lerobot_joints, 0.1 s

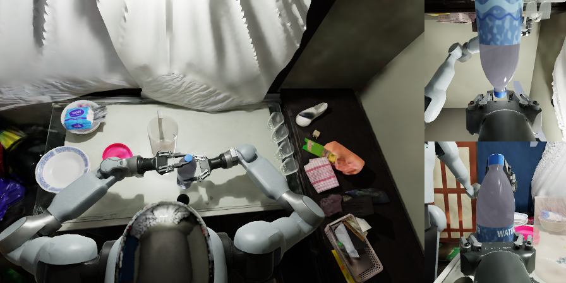R joints -40 39 -23 86 48 17 -74, 332 -58 154, -21 97 -10, 98 21 0, 75. L joints 54 -45 16 -103 125 21 -48, 336 -67 298, 1 -95 31, 100 2 0, 30. Camera 7 -6 1165, 41 -17 -89, -7 -99 15
{"right_j1.pos": -39.7, "right_j2.pos": 38.8, "right_j3.pos": -22.7, "right_j4.pos": 86.4, "right_j5.pos": 48.4, "right_j6.pos": 17.1, "right_j7.pos": -73.6, "right_grip.pos": 73, "left_j1.pos": 53.6, "left_j2.pos": -44.6, "left_j3.pos": 15.7, "left_j4.pos": -103.4, "left_j5.pos": 124.6, "left_j6.pos": 21.4, "left_j7.pos": -48.3, "left_grip.pos": 29}

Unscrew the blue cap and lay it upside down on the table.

{"right_j1.pos": -39.7, "right_j2.pos": 38.8, "right_j3.pos": -22.7, "right_j4.pos": 86.4, "right_j5.pos": 48.4, "right_j6.pos": 17.1, "right_j7.pos": -73.6, "right_grip.pos": 34, "left_j1.pos": 53.6, "left_j2.pos": -44.6, "left_j3.pos": 15.7, "left_j4.pos": -103.4, "left_j5.pos": 124.6, "left_j6.pos": 21.3, "left_j7.pos": -48.2, "left_grip.pos": 0}
